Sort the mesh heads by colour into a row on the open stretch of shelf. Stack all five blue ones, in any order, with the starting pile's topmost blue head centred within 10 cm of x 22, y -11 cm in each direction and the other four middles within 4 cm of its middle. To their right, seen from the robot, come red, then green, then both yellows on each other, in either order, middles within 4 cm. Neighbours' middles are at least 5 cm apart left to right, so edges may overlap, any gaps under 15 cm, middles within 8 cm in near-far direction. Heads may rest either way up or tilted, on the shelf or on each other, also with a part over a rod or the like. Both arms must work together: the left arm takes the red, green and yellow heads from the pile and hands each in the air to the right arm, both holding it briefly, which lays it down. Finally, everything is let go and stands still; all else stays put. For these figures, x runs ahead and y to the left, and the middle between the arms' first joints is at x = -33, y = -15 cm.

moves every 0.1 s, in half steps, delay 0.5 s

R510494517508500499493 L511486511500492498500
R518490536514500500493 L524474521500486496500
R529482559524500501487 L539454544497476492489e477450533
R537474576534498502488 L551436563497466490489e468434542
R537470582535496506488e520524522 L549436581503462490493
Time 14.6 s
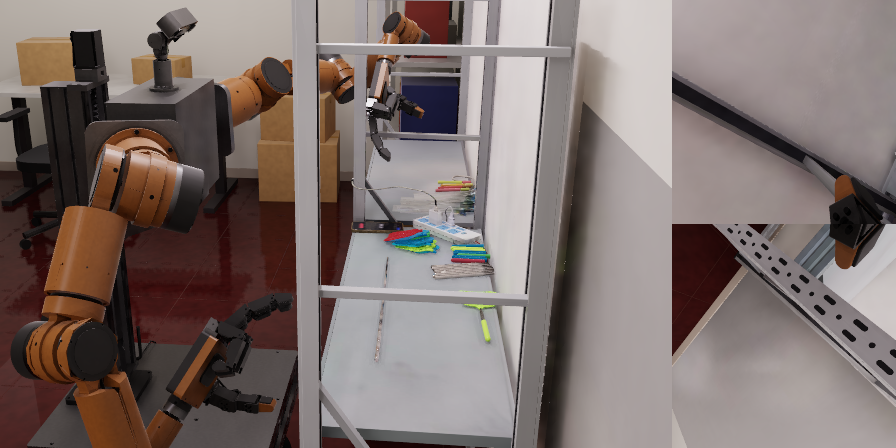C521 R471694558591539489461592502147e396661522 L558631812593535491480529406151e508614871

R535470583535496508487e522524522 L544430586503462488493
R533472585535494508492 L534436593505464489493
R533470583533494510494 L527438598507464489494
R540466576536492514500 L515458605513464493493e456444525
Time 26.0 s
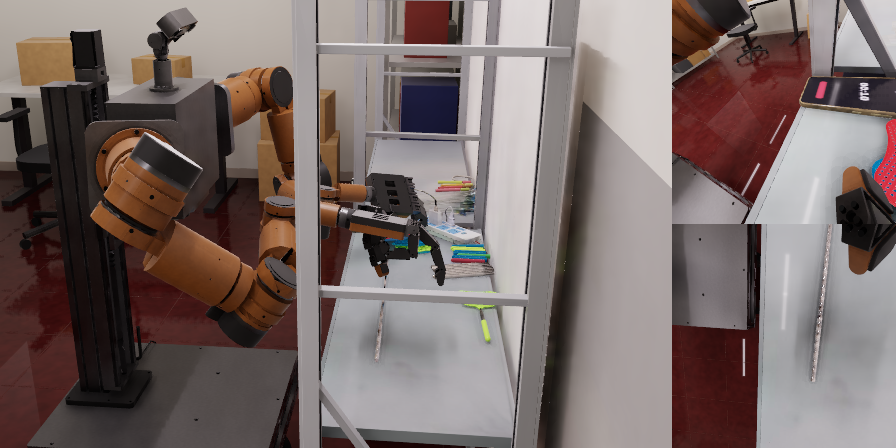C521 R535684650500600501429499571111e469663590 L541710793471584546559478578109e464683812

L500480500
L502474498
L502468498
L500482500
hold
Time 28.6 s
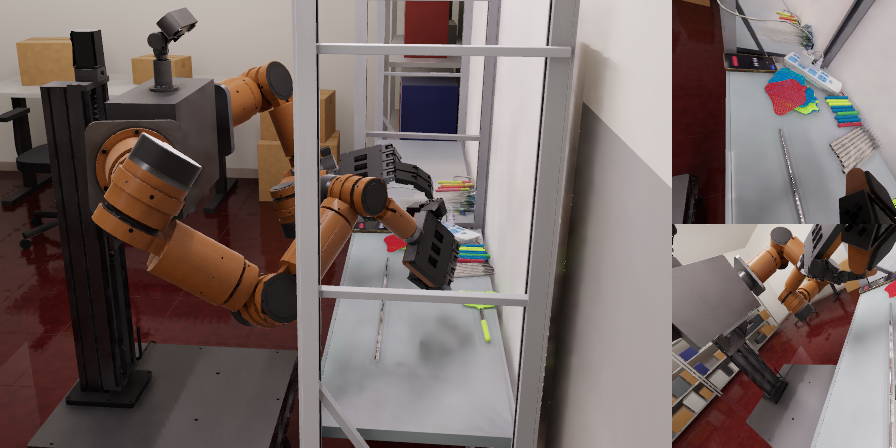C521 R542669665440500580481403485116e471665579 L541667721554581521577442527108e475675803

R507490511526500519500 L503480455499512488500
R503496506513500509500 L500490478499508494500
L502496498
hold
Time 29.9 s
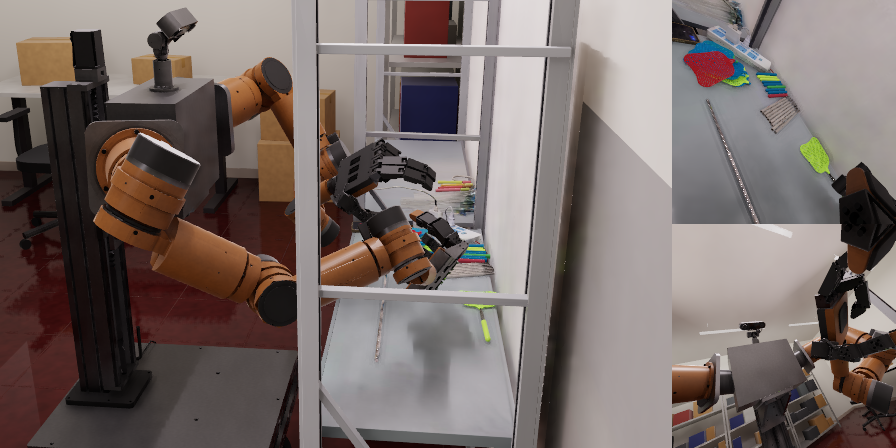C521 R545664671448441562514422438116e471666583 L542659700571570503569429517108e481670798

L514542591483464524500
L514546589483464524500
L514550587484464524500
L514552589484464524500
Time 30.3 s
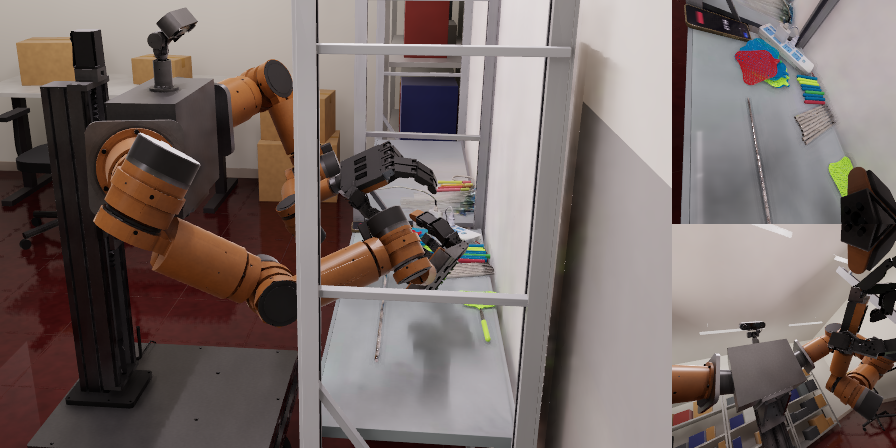C521 R545664671448441562514422438116e471666583 L546667720555583512572446544100e473674797

L514554587484464524500
L514554587484464524500
L516554589484464522500
L515552585484466522500e521496504
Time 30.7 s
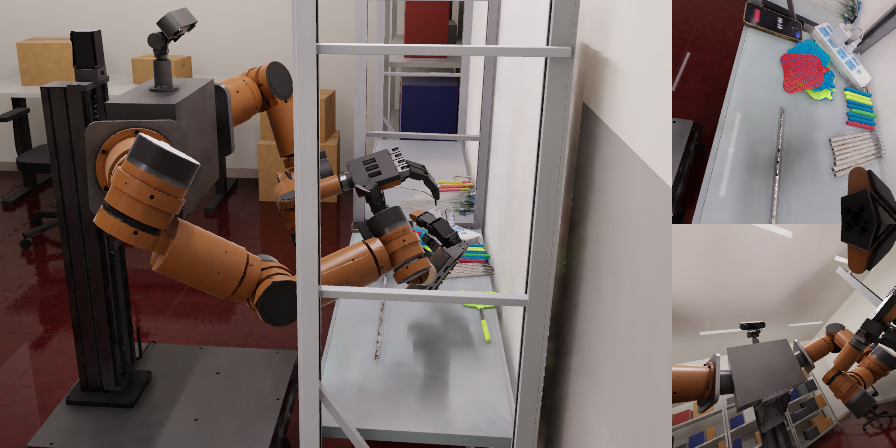C521 R545664671448441562514422438116e471666583 L549677740534593513564467570101e467676795

L515548583484468522500e529494505
L512532559490476515500
L506522540493484511500
L504510520496492504500
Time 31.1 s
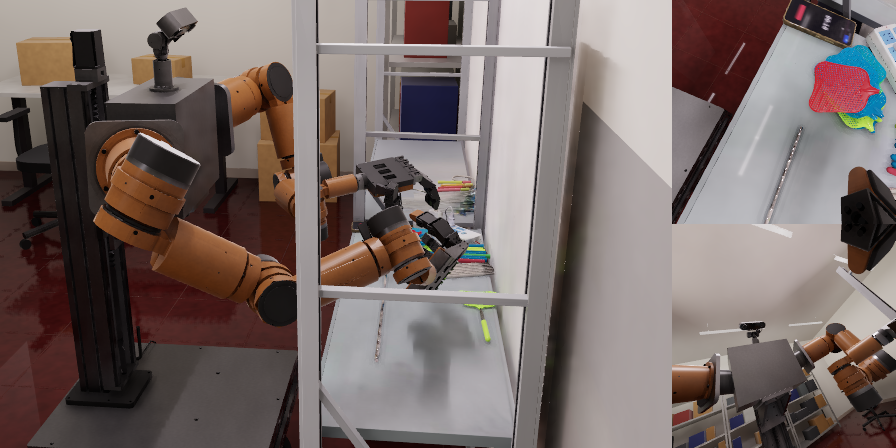C521 R545664671448441562514422438116e471666583 L552689760514599507545487588101e466676793

hold
hold
hold
L494504501507502507535
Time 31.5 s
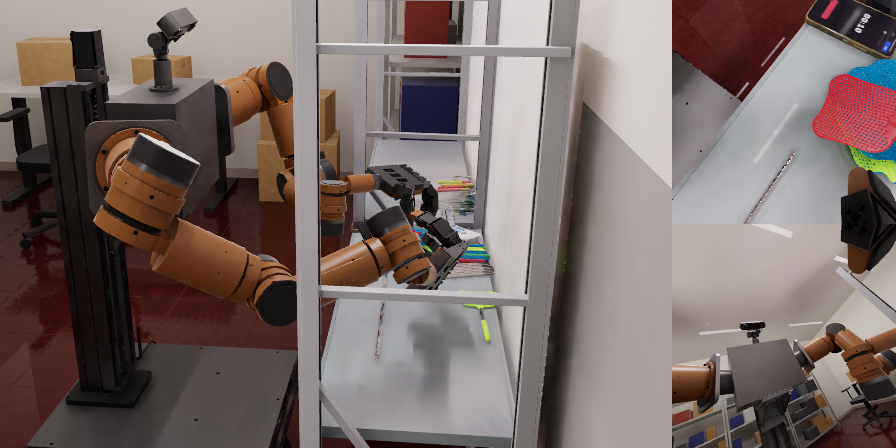C521 R545664671448441562514422438116e471666583 L554697774500600500528500596101e469676793

L486510502513502513535
L478520504520502522509
L471530507530502531500e518480480
L480542502520502522500e515484488
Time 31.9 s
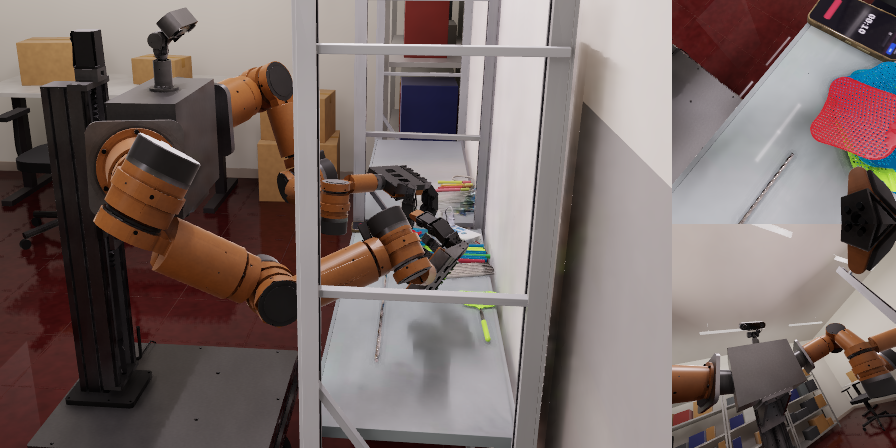C521 R545664671448441562514422438116e471666583 L555698774500600500528500596101e469675793

L494548499509502511500
L496538500505500506500
L498522500
L495510509
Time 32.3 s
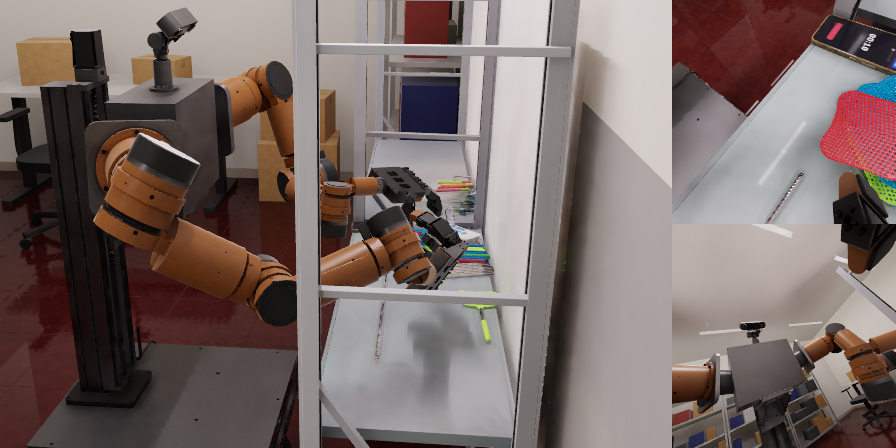C521 R545664671448441562514422438116e471666583 L549703776482597517530489595135e470674791

L490502517e509510527
L490500519e511510531
L492498519
L486500522
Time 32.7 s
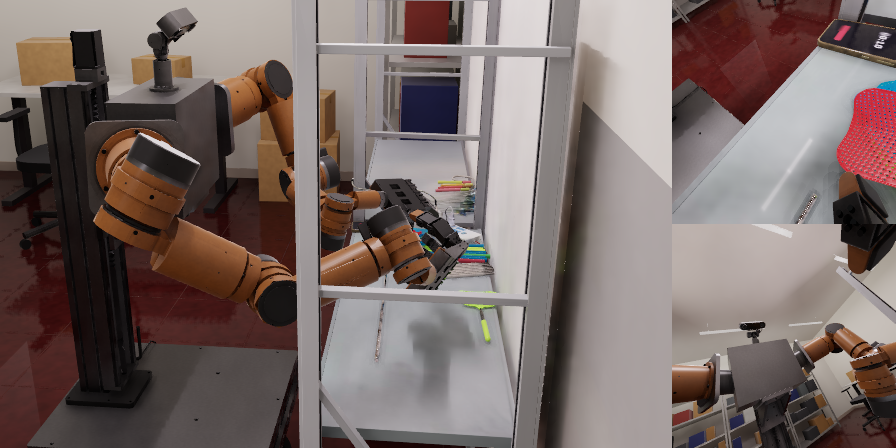C521 R545664671448441562514422438116e471666583 L549711775478595521531487594135e471672790

L484500524
L486500524
L489500525
L492500521e509506529
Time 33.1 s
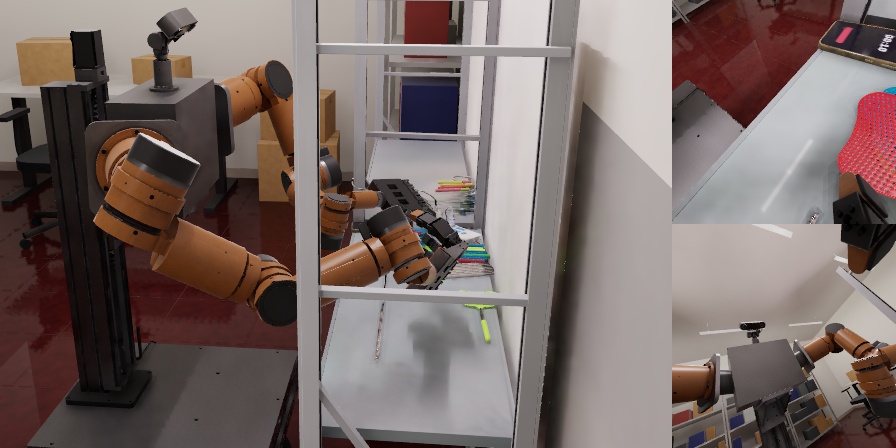C521 R545664671448441562514422438116e471666583 L546711780477595521531487594135e472675795

L494500519e511504525
L499498510
hold
L499488494
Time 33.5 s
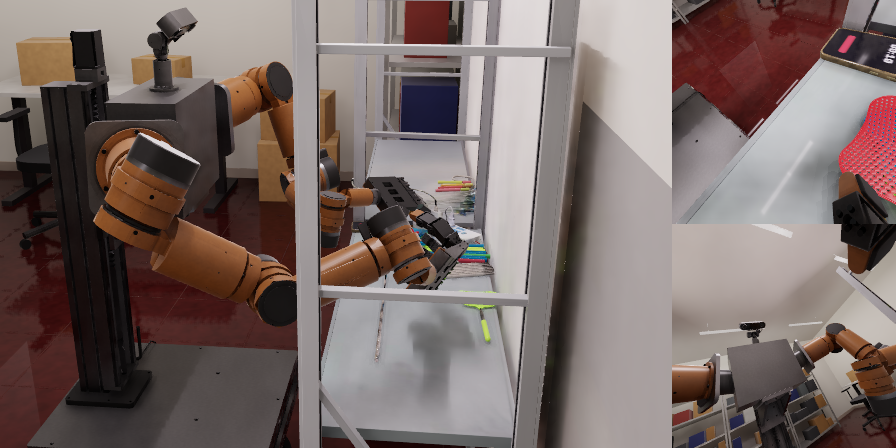C521 R545664671448441562514422438116e471666583 L543711785477595521531487594135e471677800

L501476488
L514456480495500494495
L525438475491498489495
L545456469480494478482
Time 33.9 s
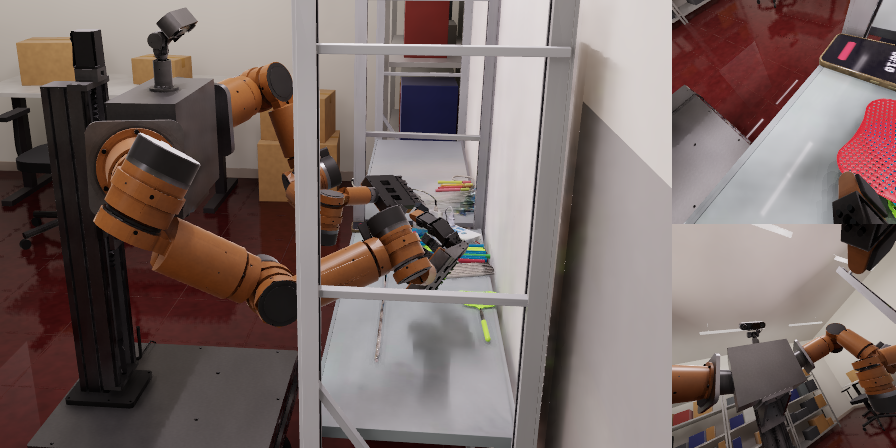C521 R545664671448441562514422438116e471666583 L543710787477595521531487594135e472677802

L559478465472494467483
L542488479481496476493
L527494489486496485493
L513496495493498493500
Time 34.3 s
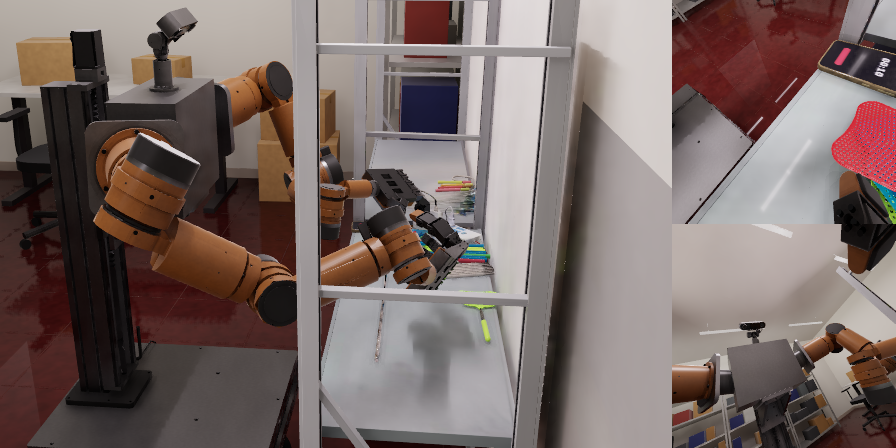C521 R545664671448441562514422438116e471666583 L545701783481597518530488595130e474676800

hold
hold
hold
L492504505498492502500
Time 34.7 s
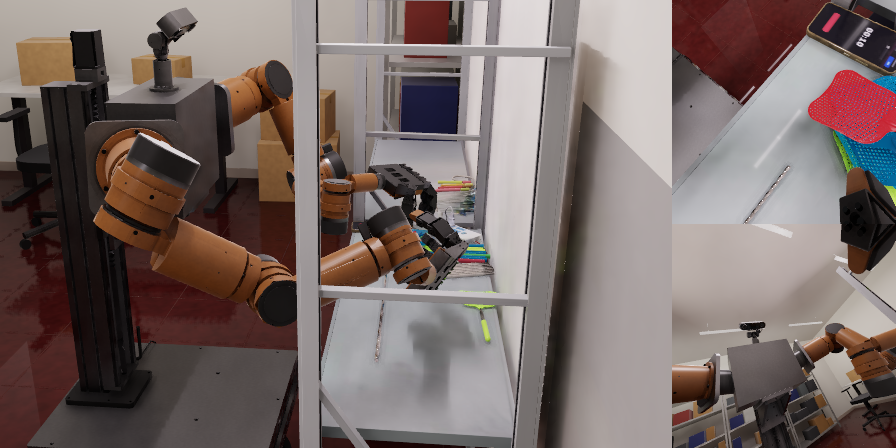C521 R545664671448441562514422438116e471666583 L555698777500600500525500597105e476674798

L483506510498482502500
L470512519496470504500
L459518527493460507500
L457524527493456507500
L457530527493456509500
L471538515497474506500
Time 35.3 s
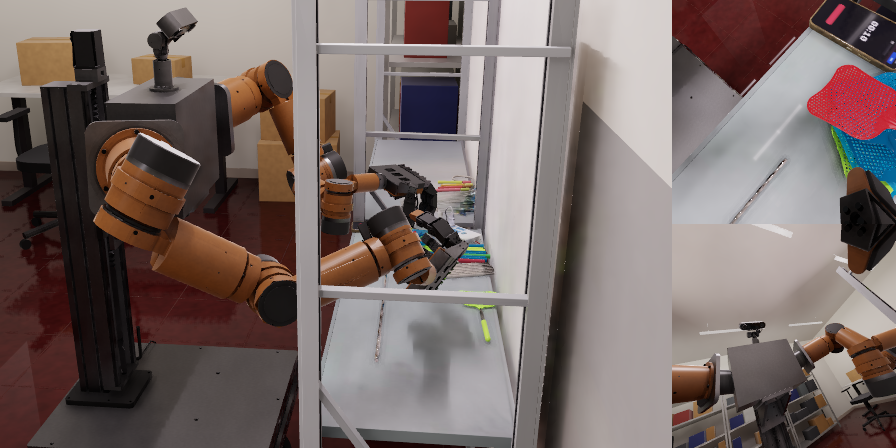C521 R545664671448441562514422438116e471666583 L554698779500600499518501598106e476672795

L488544503498492502500
L494534501
L498520500
L498510500
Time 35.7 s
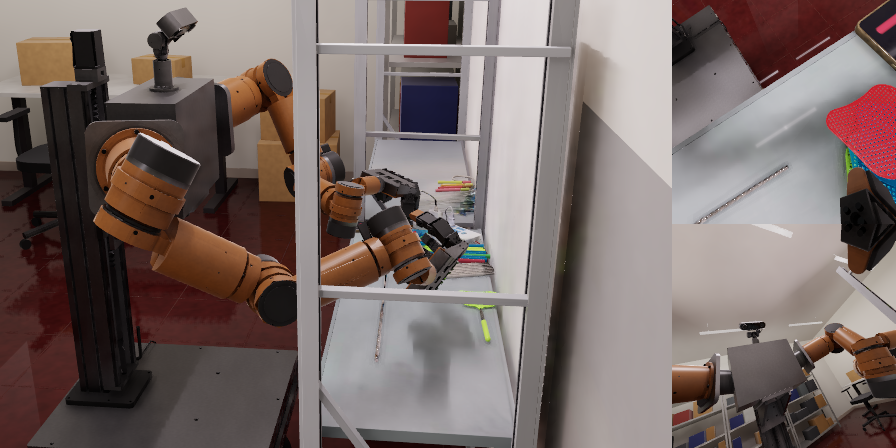C521 R545664671448441562514422438115e471666583 L544704785496600493484506599106e475669787

hold
L502500500504502500500
L502500502508504499500
L502500500506504499493
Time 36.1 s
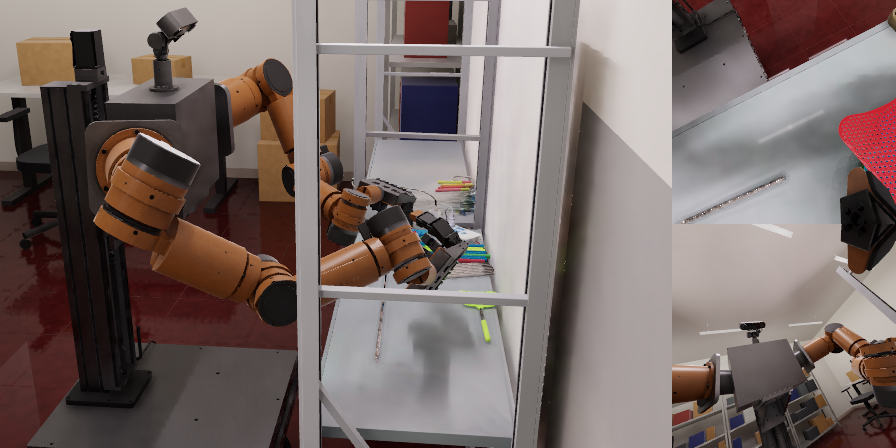C521 R545664671448441562514422438115e471666583 L543711786495600492481507598106e474668784

L502500500504502500493
L500500500502500500486
L500500500500500500487e507500507
Le507500507
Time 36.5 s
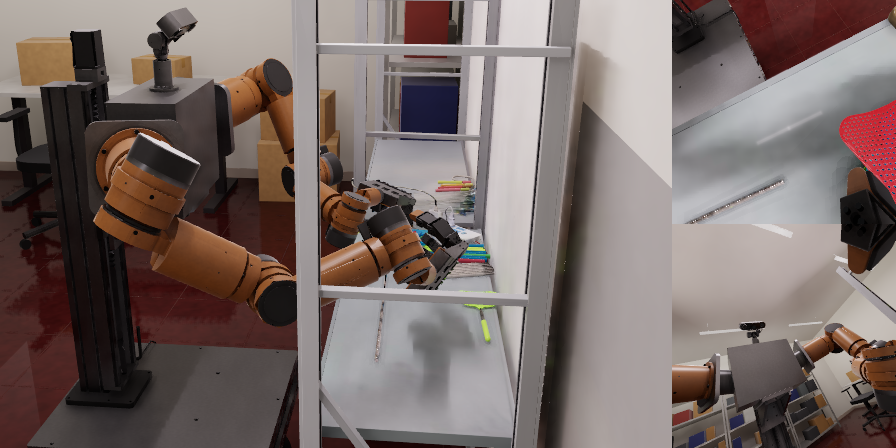C521 R545664671448441562514422438115e471666583 L543711786495600495482504598106e474668784

hold
hold
hold
hold
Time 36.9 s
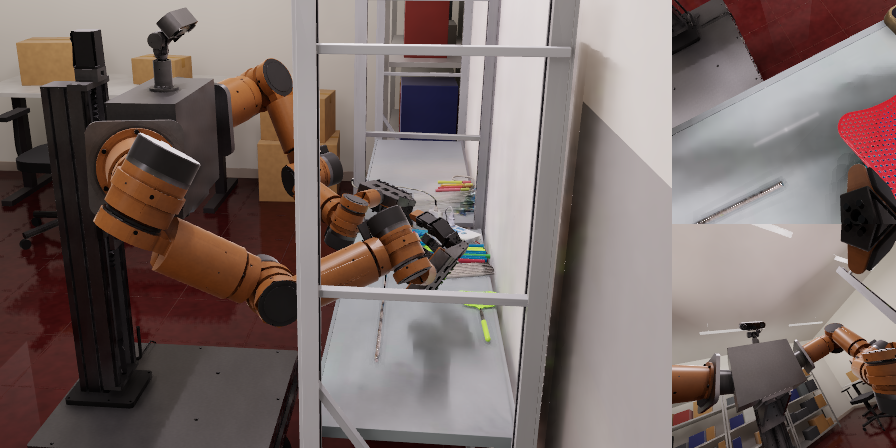C521 R545664671448441562514422438115e471666583 L543711786495600495482504598084e474668784

hold
hold
L500490500
L500480500
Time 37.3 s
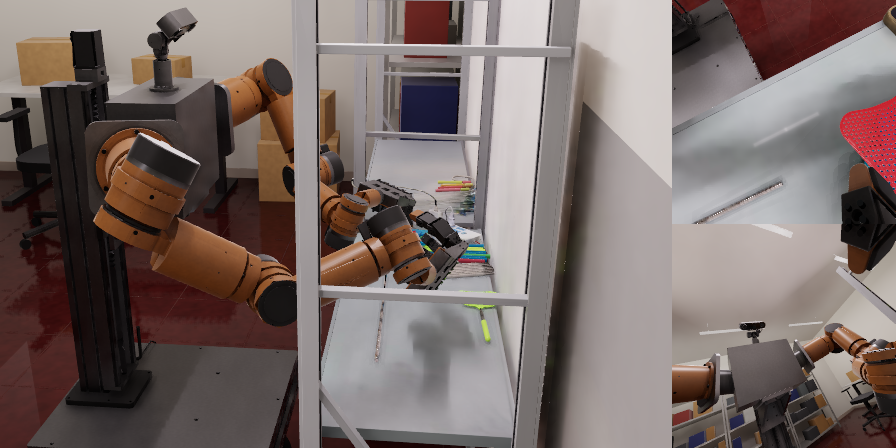C521 R545664671448441562514422438115e471666583 L543711786495600496483503598086e474667784

L502472500
L502468500
L500482500
hold
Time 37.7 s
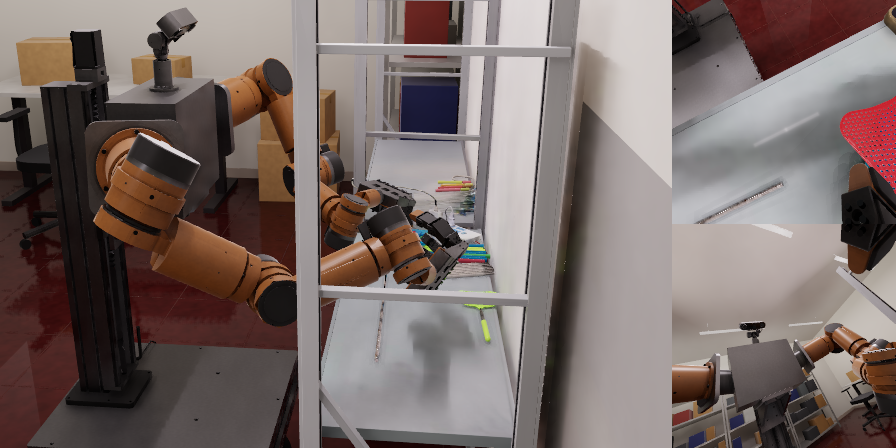C521 R545664671448441562514422438115e471666583 L543710786495600496483503598086e475667785

hold
hold
R502500498 L501480492500504498500
R502500498498502502500 L500462486500508496500
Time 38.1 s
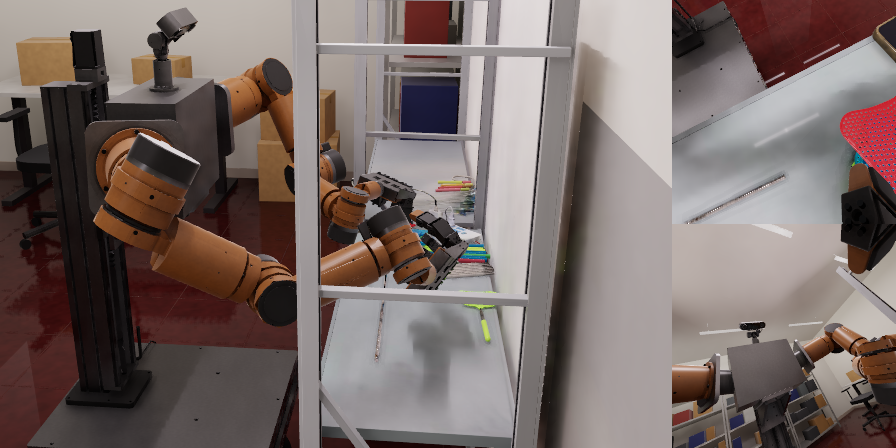C521 R545664671448441562514422438115e471666583 L543705786495600496483503598086e476667785

L500442464497516490500
L500426442494522485500
L499436422494528481500
Re502496486 L498450410494532481500
Re502496484 L496456406494534481500
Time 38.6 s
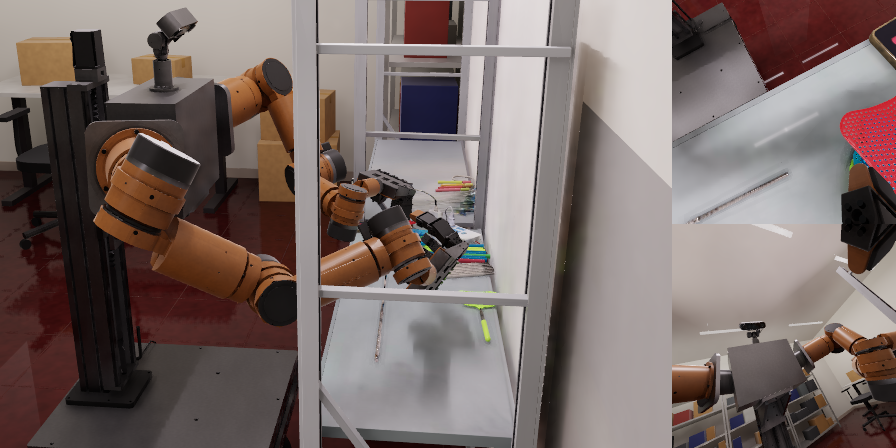C521 R545664671449441563514422439115e471666583 L543701784496600496486503599086e476667785

L498460404494534479500
L496462404494534479500
L496460406494534481500
L496460406494534481500
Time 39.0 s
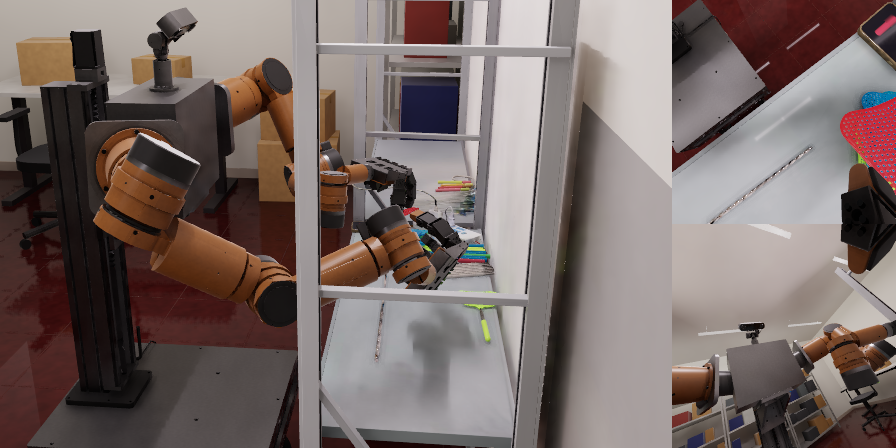C521 R545664671449441563514422439116e470666582 L543685765510599490511509599085e473667784

L496460404494534479500
L498462406494534479500
L498462408494534481500
Re502496486 L496460408494534481500
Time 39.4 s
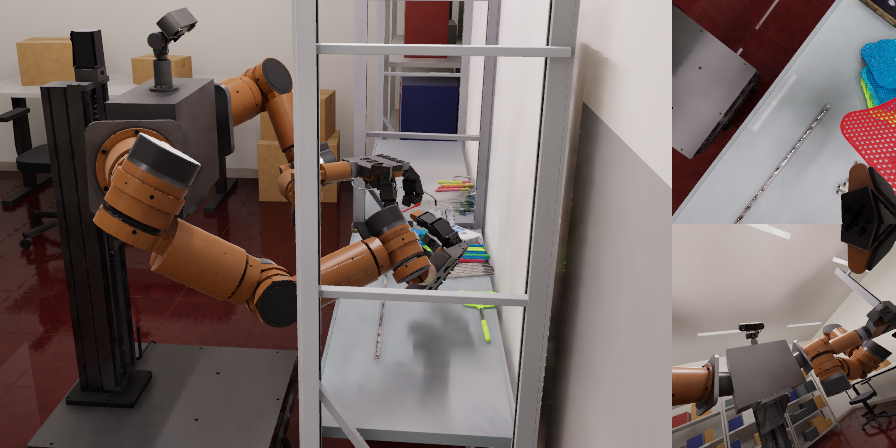C521 R545664671449441563514422439116e471666581 L543678746521596482535509593085e471667782

Re504496485 L496460406494532479500
L498460406496532478500
L498460408496534480500e528484503
L499462414494532481500e530482503
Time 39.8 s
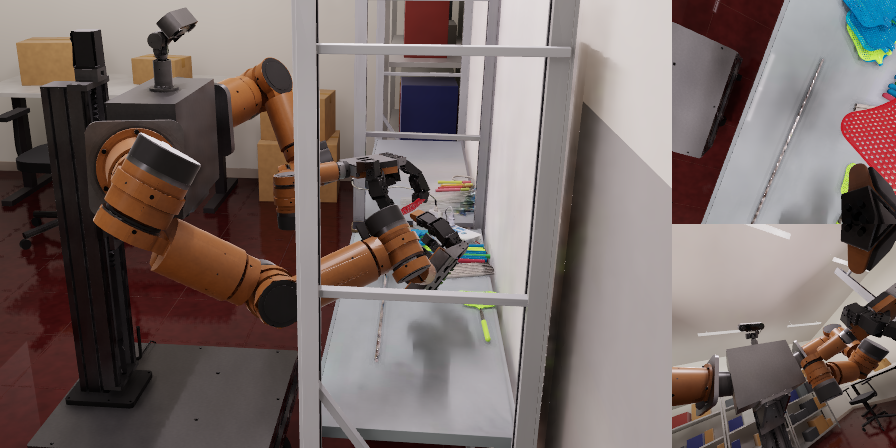C521 R545664671449441563514422439115e471666581 L542669725530590470560506580086e470666782

L499462416496530480500
L499474440498522486500
L500482462497514490500
L500492482498506496500
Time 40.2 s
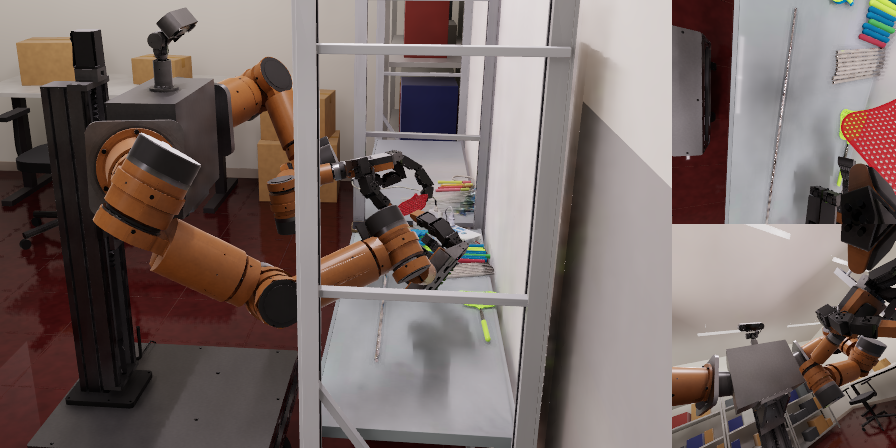C521 R545664671449441563514422439116e471666579 L541660703534583457580499561086e473664782

hold
hold
hold
R485488514502502500500
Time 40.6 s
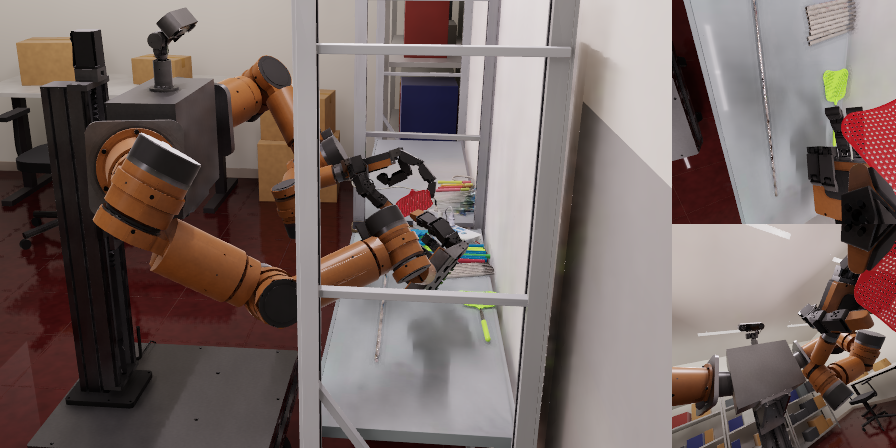C521 R545664671449441563514422439116e471666579 L541654689535578448589491546086e478662782

R471476525502506498500
R462472534
R460468541500502498500
R473476529
R484488518
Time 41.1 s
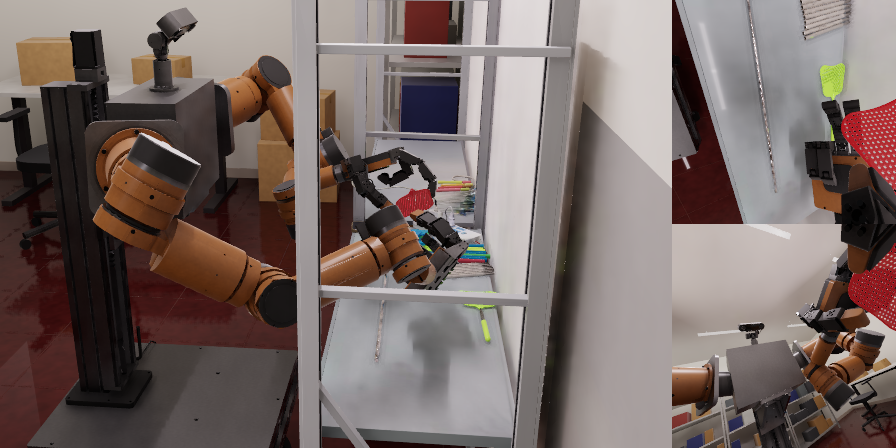C521 R544663672450440563514423438116e470667579 L541654689535578448589491545086e478661782

R495494509
R498500502e501498490
R500500500500502498500e500500486
R502502500498504496500
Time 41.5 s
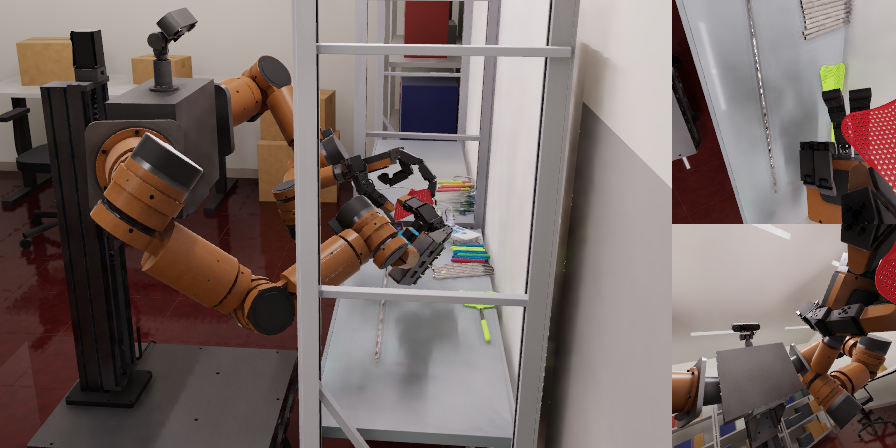C521 R537656679451441564511423438116e465671580 L541654689535578448589491545086e478661782

R502502502496506496494
R502500502496506496494
R500500502498504496494
R500502502498502498495
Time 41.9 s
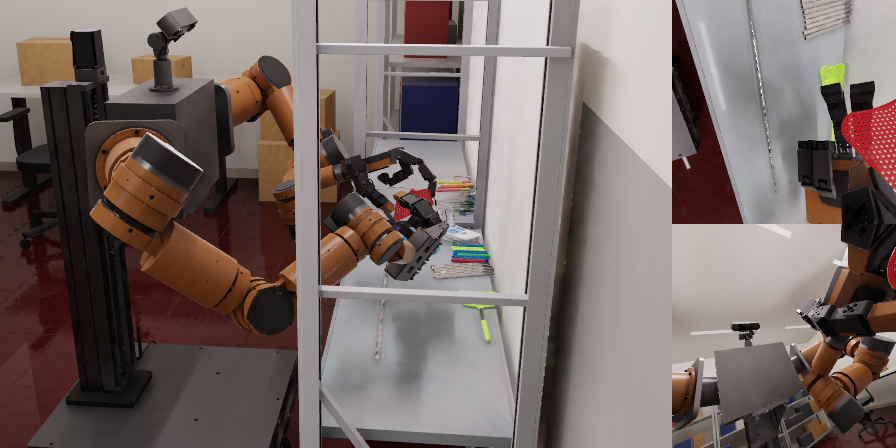C521 R536656680451441565510423437116e465671580 L541654689535578448589491545086e478661782

R500502502498502498487e502498486
R500498500500502498487e502498486
hold
hold
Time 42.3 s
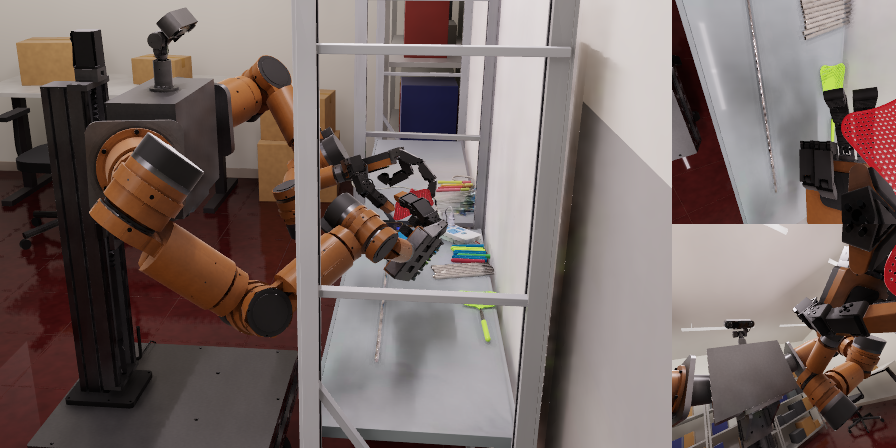C521 R537656680452444568506421439104e464672579 L541654689535578448589491545086e478661782

hold
hold
hold
hold
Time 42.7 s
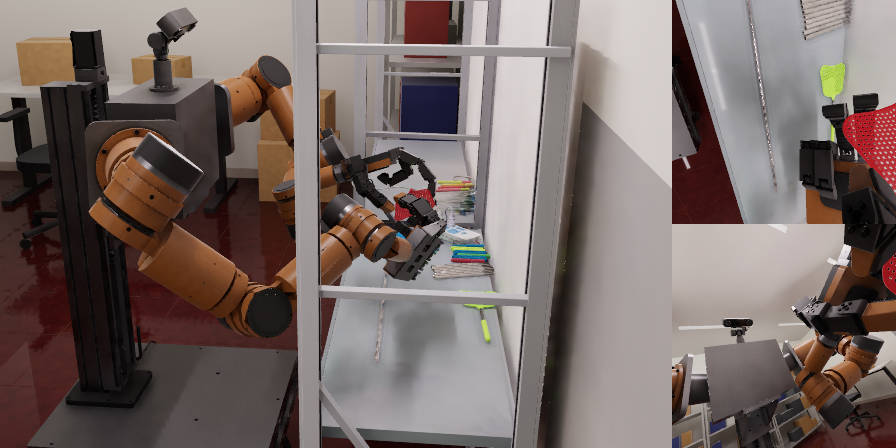C521 R537656680453445569505420440090e464671578 L541654689535578448589491545085e478661782

hold
hold
hold
L500500500500500500523
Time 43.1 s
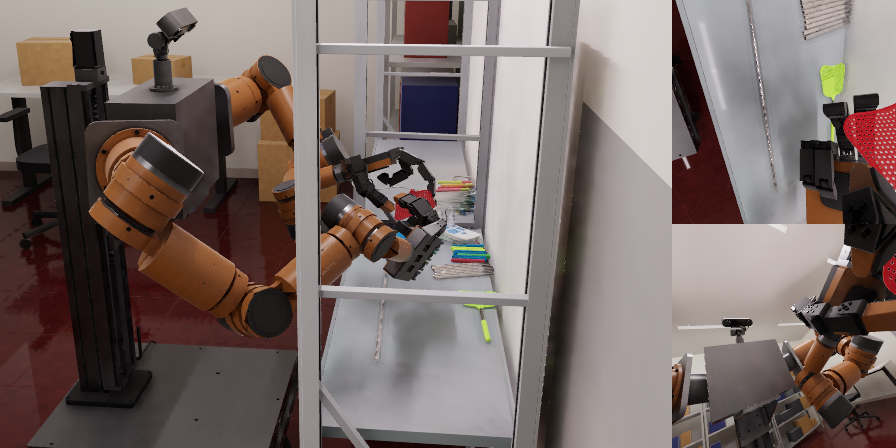C521 R537656681453445569505420440090e464671578 L541654689535578448589491545085e478661782

L500500500500500500523
L500500500500500500506
hold
hold
hold
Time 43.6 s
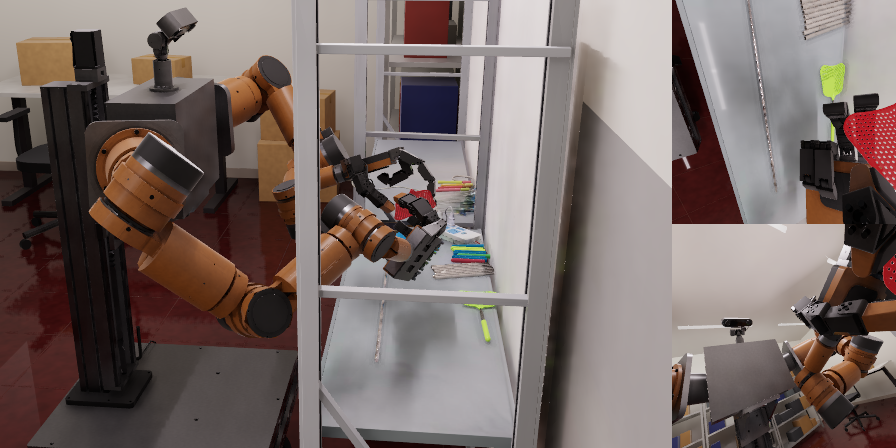C521 R537656681453445569505420440090e464671578 L541654689535578448589491545105e478661782

L495486509
L488474517
L489478547504494504500
L492482577507486509500
R502508500489498493500 L508514590508478517500
R502516498478496484500 L520544594512474521500
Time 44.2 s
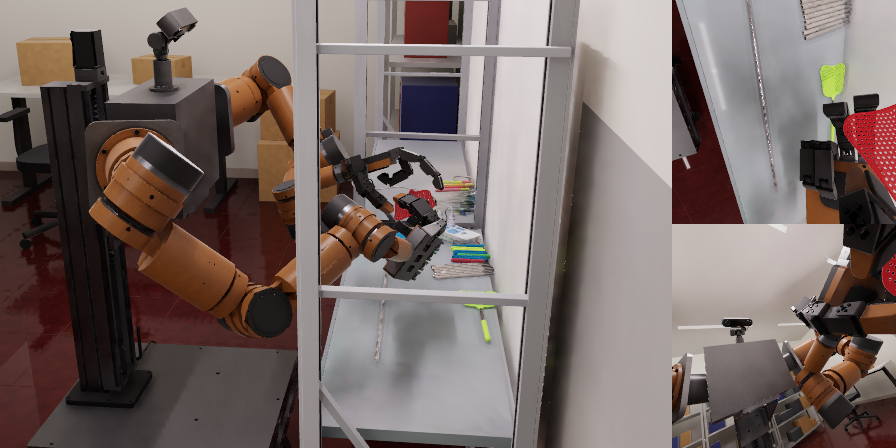C521 R537656681453445569505420440090e464671578 L541652689535578448589491546108e479662783

R506526495463494472500 L523552596513474523507
R507536493448492463500 L525552596513472523508
R509538493445492460500 L525552596514472521505
R509538493445492460500 L524552594512472521500
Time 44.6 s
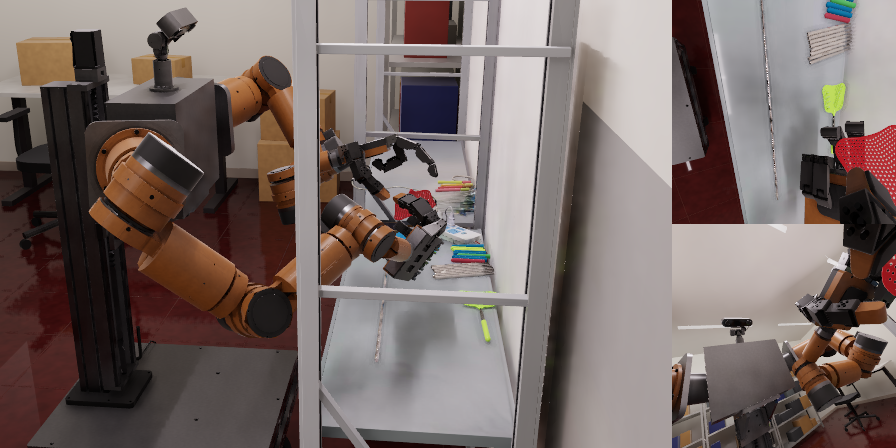C521 R537657680450451571502417445090e466669577 L541652708534584458582495557108e479664787

R507540493443490460500 L524552592512472521500
R507540493443490460500 L524550590512474521500
R507542493443492460500 L517536567510480515500
R507544493443490458500 L511522543507486509500
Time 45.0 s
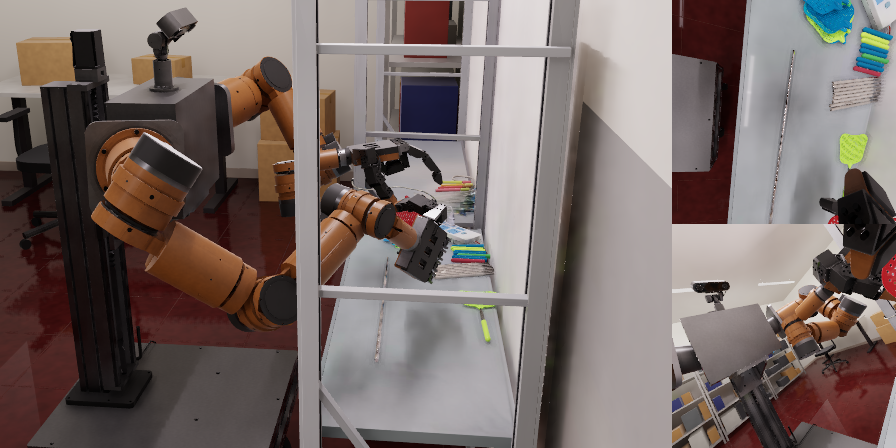C521 R538665679438491578482405475090e472663577 L545662727527593473570500571118e479666789

R507548493445490460500 L506510519502494504500
R507550493445490460500e491500549 L502502504
R507554491443490460500e484508552
R503560494444492462500 Le515492504
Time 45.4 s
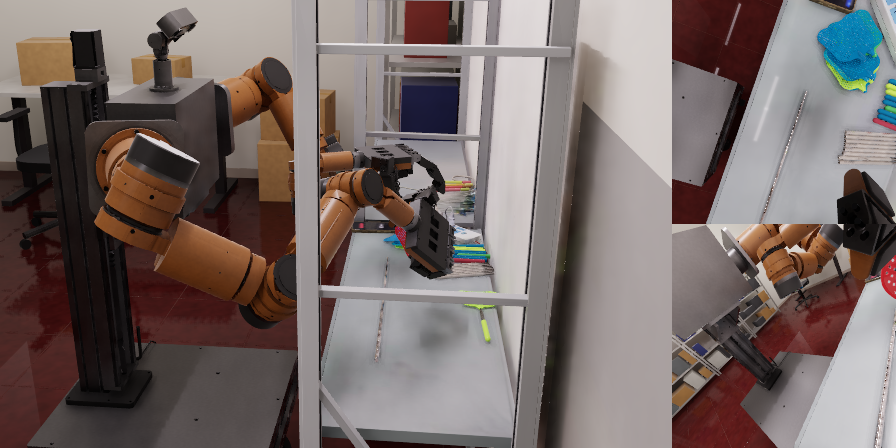C521 R540676677441551562449416520090e477656582 L550673746516598487554502584119e480668792

R505566491443492460500 Le517490504
R505572491443490460500
R503578492454492469500
R501582494465494476500
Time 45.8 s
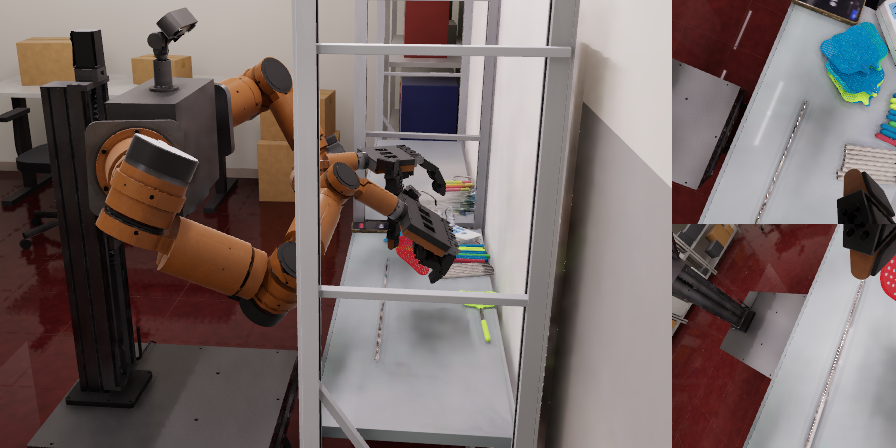C521 R543688674460588527425452545090e475655591 L551674748515598488552503585119e481667792

R500562496480496486500
R498538498
R500518498
R500504500 Le510494503
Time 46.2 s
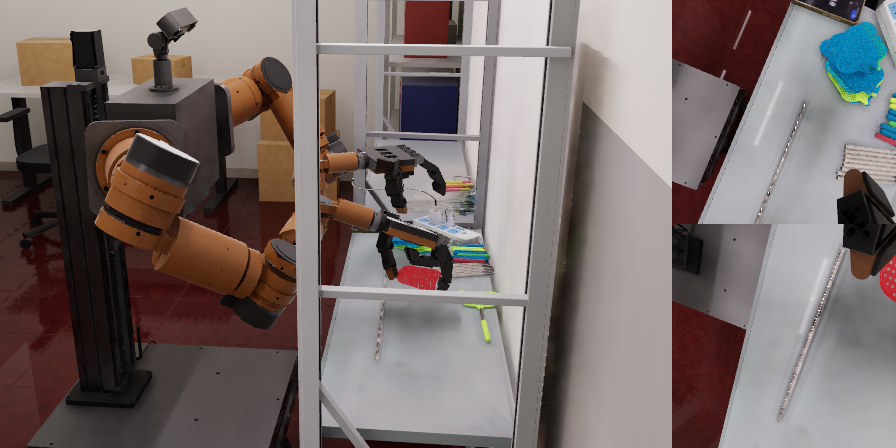C521 R544702672483598492415490551090e472657598 L551674748516598488552502585119e482667793

R500500500500500500523 Le510494503
R500500500500500500523
R500500500500500500506
hold
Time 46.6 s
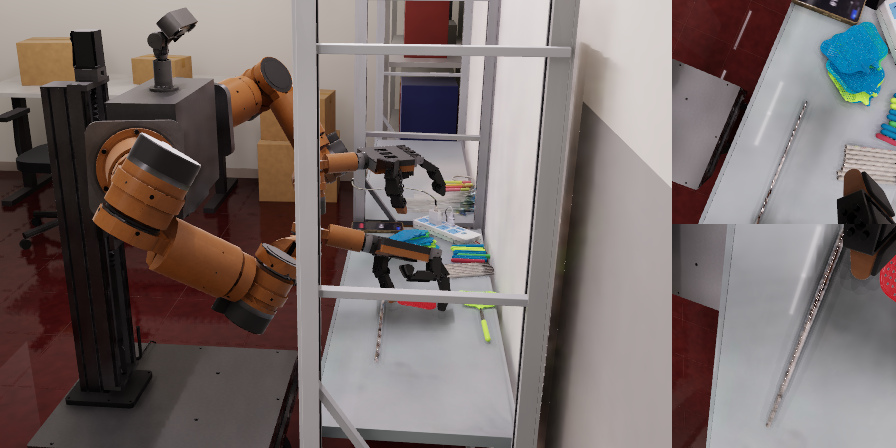C521 R544711671489598484414499550090e468660602 L551674748515598488552503585119e482666793

hold
hold
hold
hold
